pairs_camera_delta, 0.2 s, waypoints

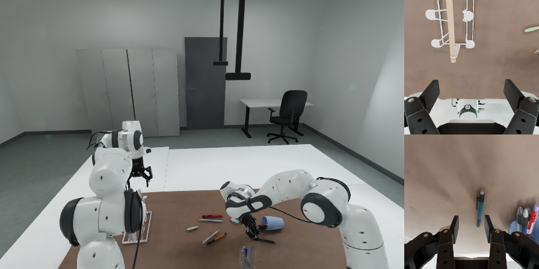R 301 558 1158, 52 84 12, 28 -31 91, 43. L -324 271 1072, 5 97 22, 99 -7 11, 88. Camera 976, 0 -93 -36

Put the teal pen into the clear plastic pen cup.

R: position x=-1 y=+10 z=+19 rotation rx=+1.6 ry=-0.3 rz=-2.3 grip=-1 | L: grip=+1
